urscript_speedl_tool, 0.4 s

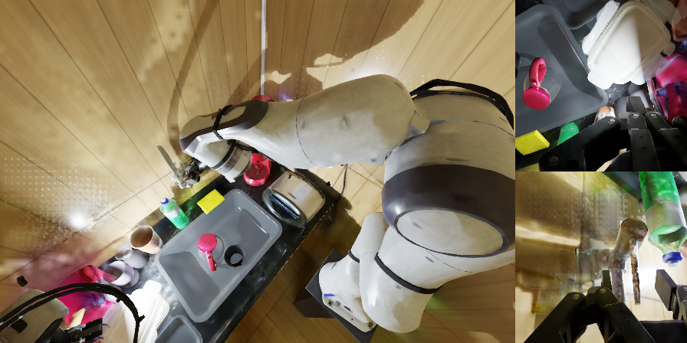R -261 551 407, -72 70 0, -1 -1 -100, 46. L -350 516 -25, -7 98 20, -94 0 -35, 0. Camera 921, 0 79 61, 100 0 0

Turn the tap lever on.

speedl(in_tool([0.001, 0.001, 0.001, 0.00, 0.00, 0.00]), a=5) # right
rq_move(123) # right
speedl(in_tool([0.000, 0.000, 0.000, 0.00, 0.00, 0.00]), a=5) # left
rq_move(254) # left
